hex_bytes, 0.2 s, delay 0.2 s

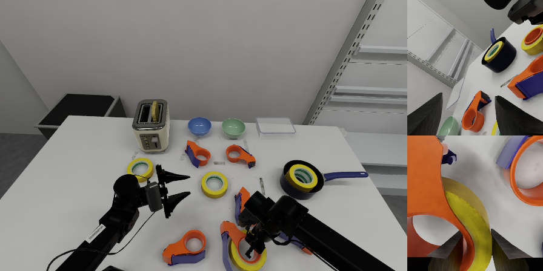R 189 719 207, -10 99 6, 71 3 71, 27. L -46 572 327, 95 3 30, 17 77 -61, 50. Camera 802, 1 72 70, 100 -2 0

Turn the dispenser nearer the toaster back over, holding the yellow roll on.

7E180B8C68027F4803FFF8057FF7F18047F07C86FB
